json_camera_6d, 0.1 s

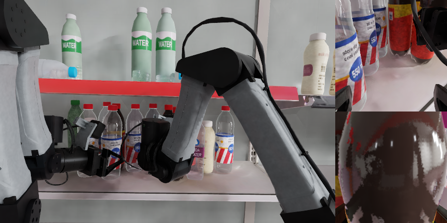R 27 101 672, 41 -10 91, 91 3 -40, 71. L -165 128 579, 60 11 79, 79 6 -61, 82. Camera 297, 2 -99 -10
{"right": {"position": [0.027, 0.101, 0.672], "rotation": [-0.009, -0.995, -0.103, 0.914, 0.034, -0.404], "gripper": 0.071}, "left": {"position": [-0.165, 0.128, 0.579], "rotation": [0.117, -0.992, 0.047, 0.791, 0.064, -0.608], "gripper": 0.082}}

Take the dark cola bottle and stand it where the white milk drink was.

{"right": {"position": [0.025, 0.098, 0.673], "rotation": [-0.004, -0.994, -0.106, 0.910, 0.040, -0.414], "gripper": 0.070}, "left": {"position": [-0.164, 0.126, 0.579], "rotation": [0.118, -0.992, 0.037, 0.787, 0.071, -0.613], "gripper": 0.082}}
